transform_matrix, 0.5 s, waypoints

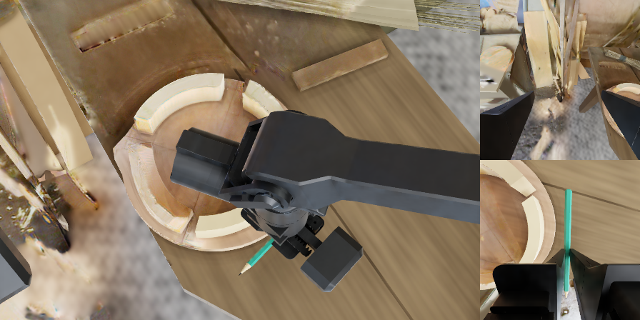R 264 -71 92, 3 -10 -99, -97 -24 0, 5. L 356 258 306, 80 1 -61, 2 -100 2, 86. Camera 114 81 789, 34 -21 -92, -53 -85 0
right matrix: 0.240 -0.970 0.028 0.264 -0.966 -0.242 -0.096 -0.071 0.100 -0.004 -0.995 0.092; gripper: 0.005
left matrix: 0.605 0.023 0.796 0.356 0.028 -1.000 0.007 0.258 0.796 0.018 -0.606 0.306; gripper: 0.086

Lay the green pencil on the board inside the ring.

right matrix: 0.436 -0.887 0.153 0.387 -0.896 -0.444 -0.023 -0.063 0.088 -0.127 -0.988 0.079; gripper: 0.000
left matrix: 0.605 0.022 0.796 0.356 0.027 -1.000 0.007 0.258 0.796 0.017 -0.605 0.306
